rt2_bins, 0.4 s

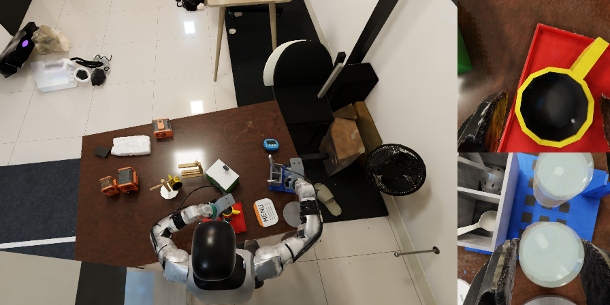R 352 -317 91, 53 -1 -85, -2 -100 -1, 44. L 237 -17 31, 20 -59 -78, -95 -33 0, 77. Camera -32 -31 1135, 46 0 -89, -3 -100 -1

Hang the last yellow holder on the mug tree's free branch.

0 128 128 122 128 128 128 156 128 128 126 128 128 127 117
